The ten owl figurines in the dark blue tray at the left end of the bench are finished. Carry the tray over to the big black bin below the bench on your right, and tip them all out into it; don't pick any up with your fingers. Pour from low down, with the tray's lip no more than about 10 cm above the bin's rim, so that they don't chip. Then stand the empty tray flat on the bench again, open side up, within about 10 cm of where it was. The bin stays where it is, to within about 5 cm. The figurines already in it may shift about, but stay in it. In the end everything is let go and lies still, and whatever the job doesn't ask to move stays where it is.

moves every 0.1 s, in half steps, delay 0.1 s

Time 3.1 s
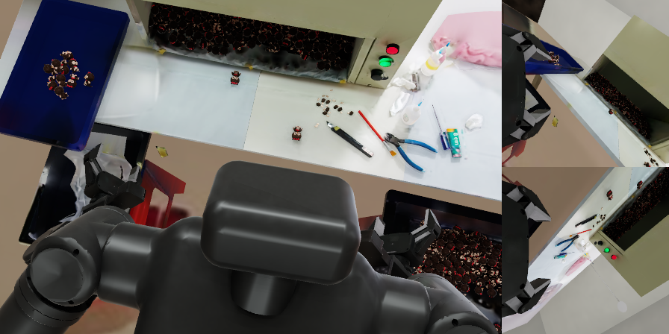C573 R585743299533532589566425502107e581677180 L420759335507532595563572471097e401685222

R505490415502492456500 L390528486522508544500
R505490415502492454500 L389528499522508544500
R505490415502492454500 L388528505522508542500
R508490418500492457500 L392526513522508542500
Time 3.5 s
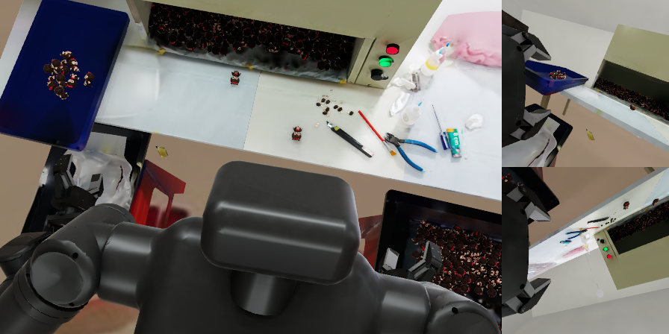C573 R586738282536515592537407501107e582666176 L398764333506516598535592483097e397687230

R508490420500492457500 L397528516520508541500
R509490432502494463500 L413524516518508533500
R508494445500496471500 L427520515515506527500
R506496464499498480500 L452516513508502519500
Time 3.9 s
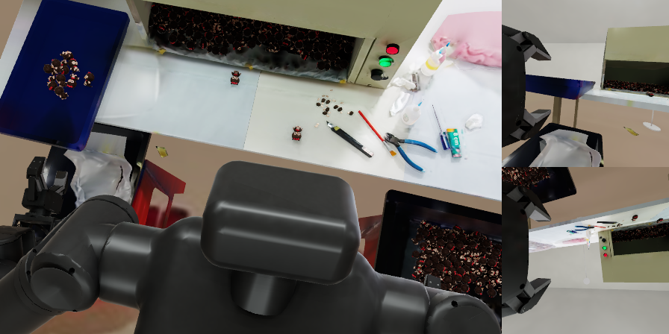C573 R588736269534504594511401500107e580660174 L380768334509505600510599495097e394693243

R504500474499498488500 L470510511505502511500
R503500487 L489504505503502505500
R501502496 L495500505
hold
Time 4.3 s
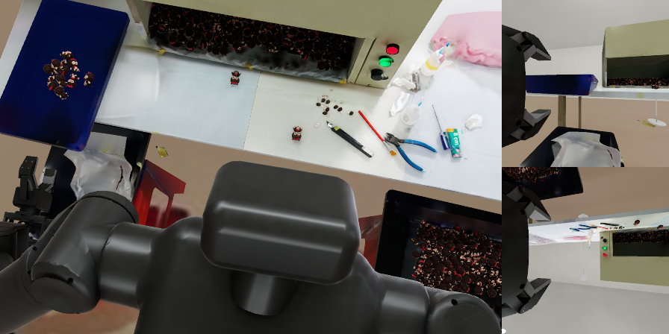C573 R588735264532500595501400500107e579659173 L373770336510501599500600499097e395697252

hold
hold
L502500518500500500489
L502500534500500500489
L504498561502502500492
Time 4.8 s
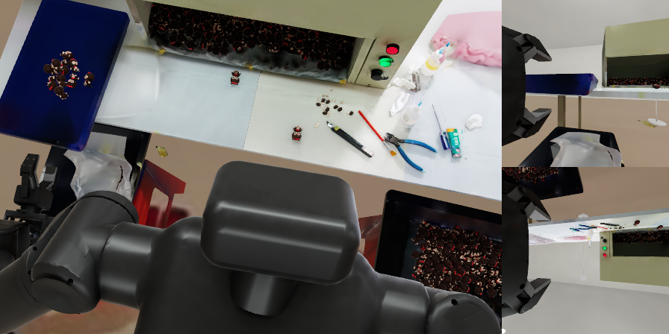C573 R588735264532500595500400500107e579659173 L373770338510501599500600499091e395698253

L503498577
L505496565
L504496544
L503500520500502500460
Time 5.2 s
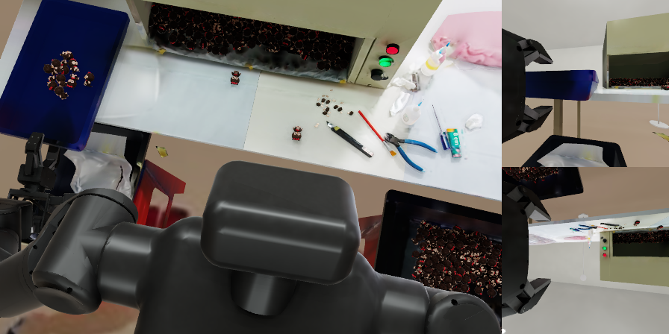C573 R588735264532500595500400500107e579659173 L374770350511500599500600500086e396700261

L500498510500502500460
L499500504500500500460
L500502502498500500460
L502504500498500500460
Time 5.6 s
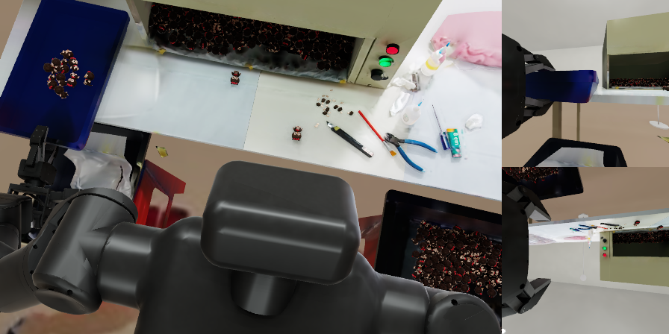C573 R588735264532500595500400500107e579659173 L374769353511500599500600500055e396701263

L501504498498500500460
L501504498498500500460
L501504498
L501504498
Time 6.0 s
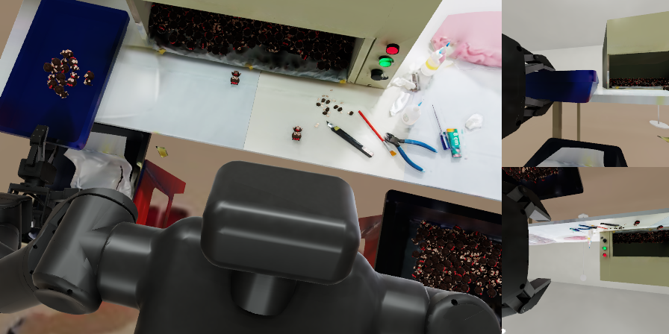C573 R588735264532500595500400500107e579659173 L374769353511500599500600500055e396700263

L501504498
L501494494
L500486490
L499468486502502500490
L495454487
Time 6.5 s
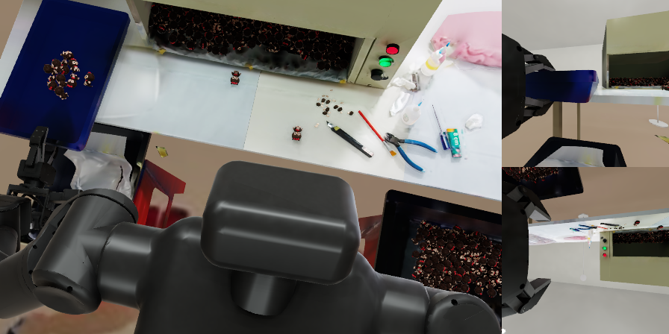C573 R588735264532500595500400500107e579659173 L374768351512502599500600498055e394699259

L494456491506500499490
L493462497508498498490
L497476503506498499490
L497482505
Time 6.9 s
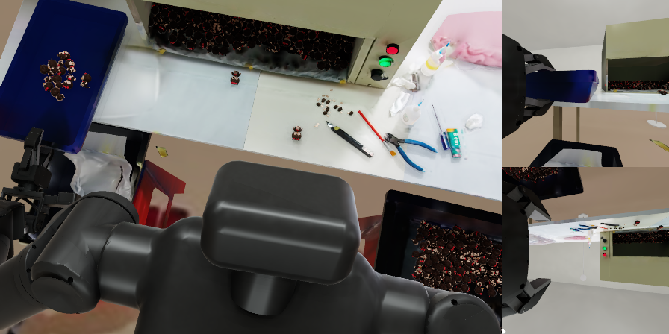C573 R588735264532500595500400500107e579659173 L374763349512501599500600499055e392694254

L497486507
L496486507
L496486507
L496486507
L497486507
L497486507
L494480491
L492472475
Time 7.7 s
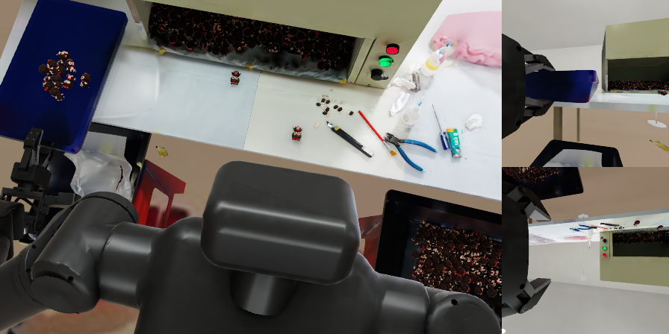C573 R588735264532500595500400500107e579659173 L374763348512501599500600499055e391693252

L489462445504502499490
L487452427506504499490
L492450412504506499490
L497446406504508499490
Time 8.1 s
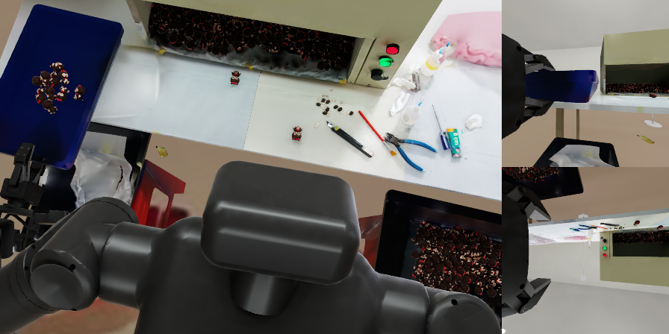C573 R588735264532500595500400500107e579659173 L373757335514500599500600500055e389686244

L530456427504516499490
L561468451502522500490
L599476465503528497490
L614478470503530497490
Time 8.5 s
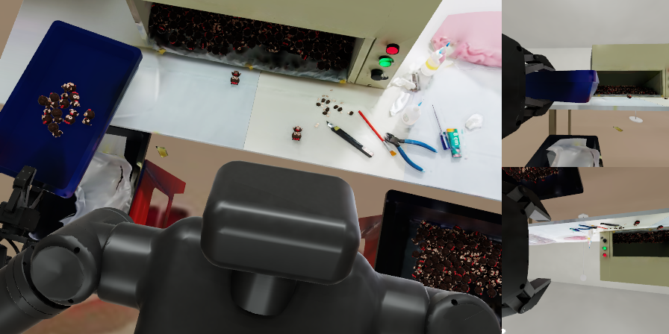C573 R588735264532500595500400500107e579659173 L379752322524501597500600499055e386677237

L627480471503530497490
L627482471503530497490
L628482475503532495490
L627480479503532495490
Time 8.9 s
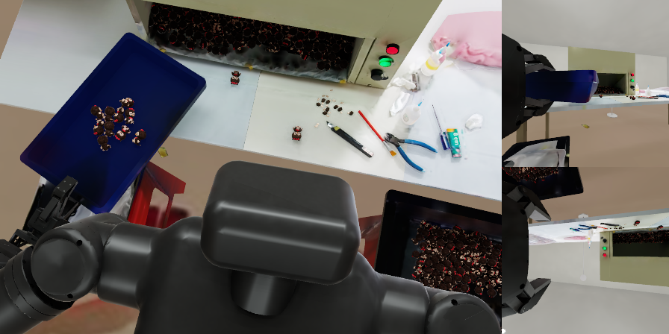C573 R588735264532500595500400500107e579659173 L407749314548501588500600499055e386672233

L624478488503536497490
L621476493503538497490
L619474499503538495490
L618472506503538495490
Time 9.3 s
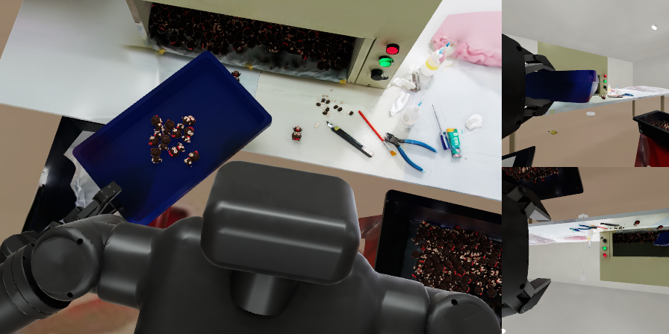C573 R588735264532500595500400500107e579659173 L432747311569501572500600499055e384671237

L621470509503540495490
L622468511503540495490
L625468508503538495490
L629468507505536495490
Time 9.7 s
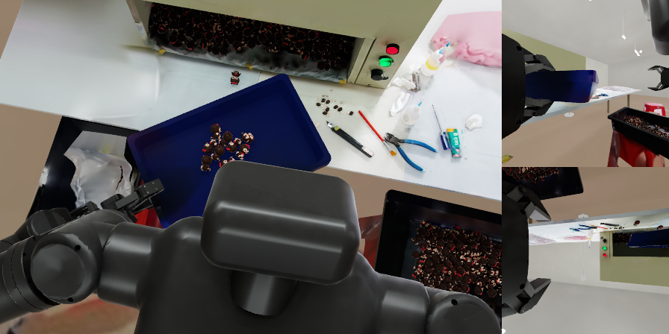C573 R588735264532500595500400500107e579659173 L456744311587502550499600498055e381674246

L633470500504532493490
L636470495503528493490
L639468490503526493490
L639466490503526493490
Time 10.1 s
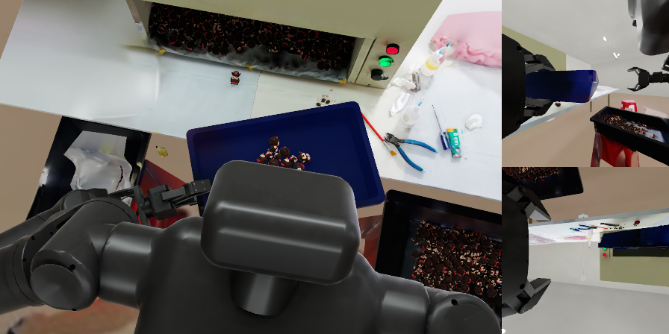C573 R588735264532500595500400500107e579659173 L483742310596503529498600498055e385684254

L640466492502524491490
L639466490504522491490
L641468488503520493490
L641472488501520494490
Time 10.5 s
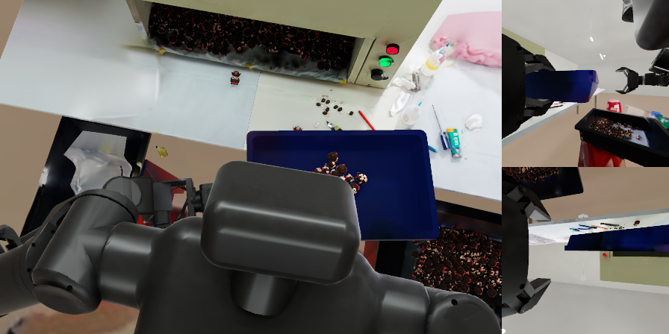C573 R588735264532500595500400500107e579659173 L511740307599503512497600498055e396700260

L640470486502518491490
L639468487503516493490
L638470485501512494490
L636472483501510494490
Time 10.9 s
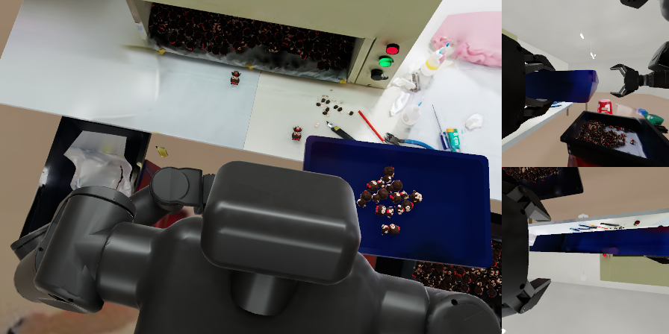C573 R588735264532500595500400500107e579659173 L538738303600503500497600499055e414714266

L617474483499508494490
L597476486499506494490
L566478491501502494490
L544478494501502494490
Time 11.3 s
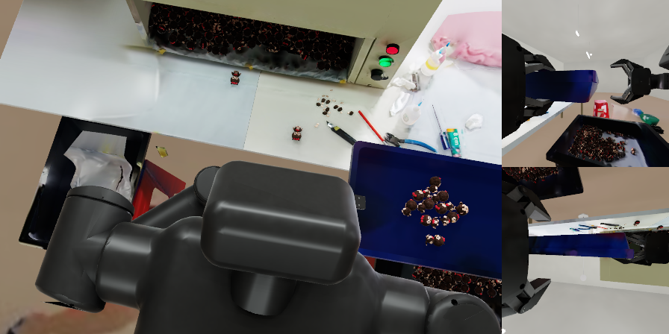C573 R588735264532500595500400500107e579659173 L560737300600503495497600499055e431720270

L522482499e510502516
L511482502e501500514
L502482501
L502482500
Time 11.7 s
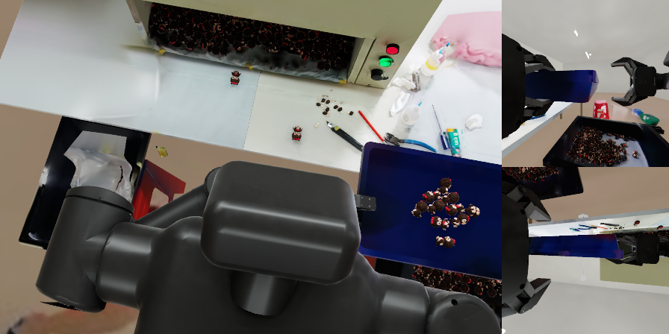C573 R588735264532500595500400500107e579659173 L563737300600503494497600500055e434721272

L504482499
L504480499499500494490
L504480501499500494490
L504480501499500494490
L504482501499500494490
L504482501
L504480501499500494490
L504480501499500494490
L504480501499500494490
R507500513500500500479 L504480501501500494490
R515500527500500500479 L504480501501500494490
R526496549502500500484 L504480501499500494490
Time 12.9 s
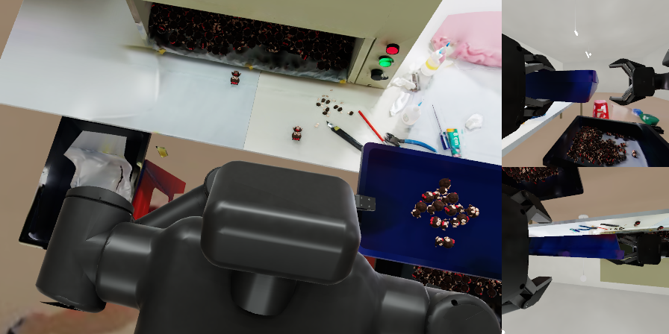C573 R589735265533501595501400501096e580660174 L563737300600503494497600500055e434720272

R531496563 L504480501499500494490
R524496552 L504480499499500494490
R516496535 L504480501
R508496519500502498460 L504480501
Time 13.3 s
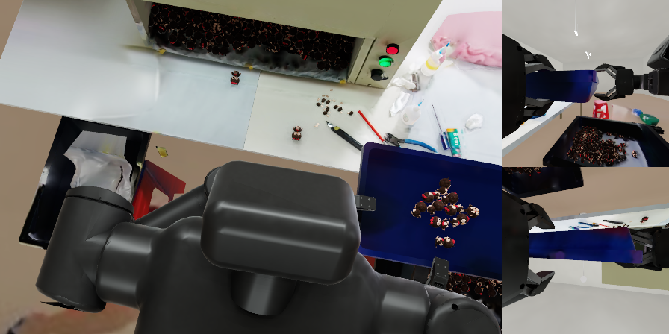C573 R594736275533501595501400501086e583664175 L563737300600503494497600499055e434720272

R504496509501502498460 L504480499501500494490
R501498504502500500460 L504480501501500494490
R499494504502498500460 L503488497
R499494504502498500460 L503490495
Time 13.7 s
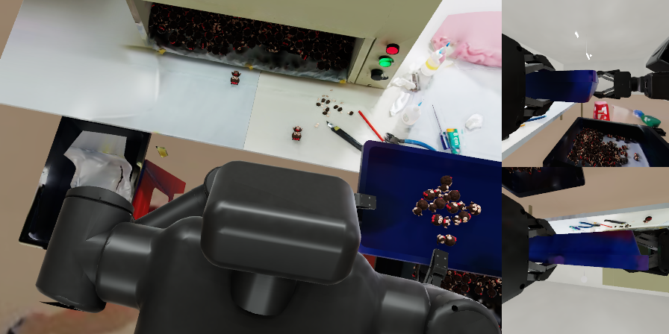C573 R595736276534501594500400501055e583665176 L563736300600502495498600500055e434720272

R499494504502498500460 L503488495
R499496504502500501460 L503490495
R499496502 L503490495
R499494502 L503490495
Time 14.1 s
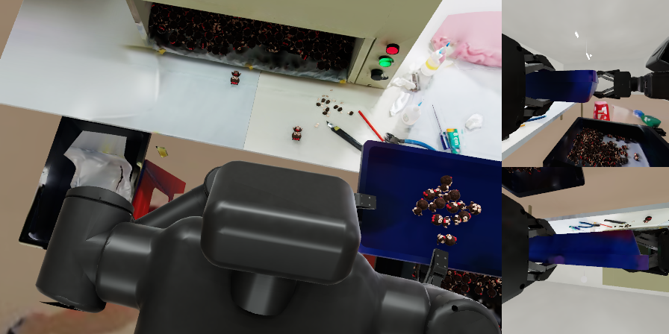C573 R595736276534501594500400501055e583665176 L563736300600502495498600500055e434720272

R499494502 L503490495
R499496502 L503488495
R499496502 L503490495
R499496502 L503490495
R499496502 L503490495
R499496502 L503490495
R499496502 L503490495
R499496502 L503490495
R499496502 L503492495
L501494496
L501494496
